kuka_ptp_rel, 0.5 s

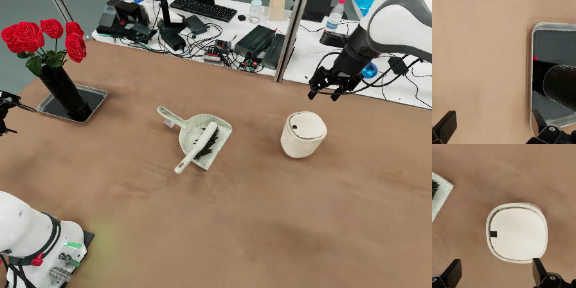R joints 2 45 40 -65 -12 101 7, 624 -134 266, -13 22 -97, 47 -84 -26, 85. L joints 2 -5 49 -151 -32 156 -11, 316 876 129, 35 1 -94, 94 2 35, 84. Camera 21 10 798, 53 18 -83, 32 -95 0

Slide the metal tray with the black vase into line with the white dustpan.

R: GRIP(84.0)
L: PTP_REL {A1 0.14, A2 -0.26, A3 -0.05, A4 -0.09, A5 0.17, A6 -0.06, A7 -0.15}
L: GRIP(84.6)
